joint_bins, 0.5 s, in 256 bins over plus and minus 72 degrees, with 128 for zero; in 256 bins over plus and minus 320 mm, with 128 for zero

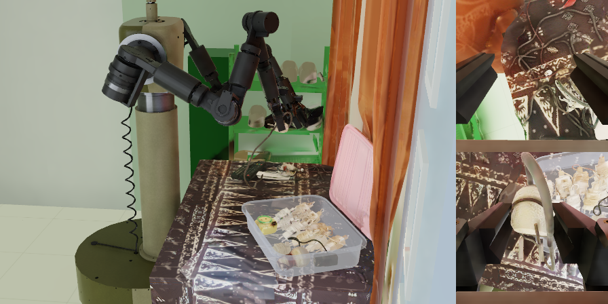R joints -27 75 73 -104 49 137 31, 512 -254 350, 27 14 -95, 21 -97 -9, 34. L joints -119 -90 127 -110 -8 104 -21, 613 250 195, 48 -17 -86, -35 -94 0, 65. Torso joints 48. Base. Camera 489 -1931 864, -8 94 -34, 100 8 0

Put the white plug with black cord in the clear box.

120 90 136 127 161 130 105 79 128 128 128 128 128 128 128 217 128 128 128 128
